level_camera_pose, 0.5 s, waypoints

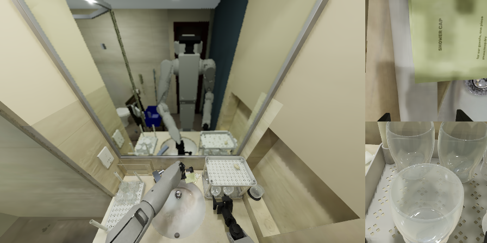R 263 894 253, -8 39 92, 100 0 9, 84. L -9 936 425, 9 98 17, 18 15 -97, 48. Base. Camera 983, 0 61 79, 100 0 0
R566724313492539592600500509084 L498734356509598517518515403048 B500500500

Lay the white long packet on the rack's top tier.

R566720305492539592600501509084
